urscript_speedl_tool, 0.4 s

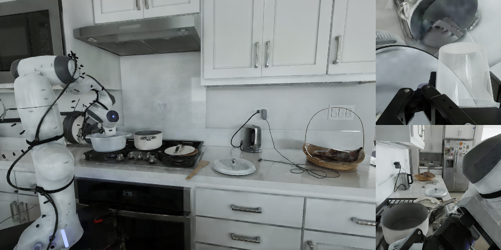R -598 195 1299, -52 29 80, 47 -69 55, 62. Camera 398, 0 14 99, 100 1 0

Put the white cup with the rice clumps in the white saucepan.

speedl(in_tool([-0.036, 0.096, -0.065, 0.30, -0.18, -1.31]), a=5)
rq_move(191)
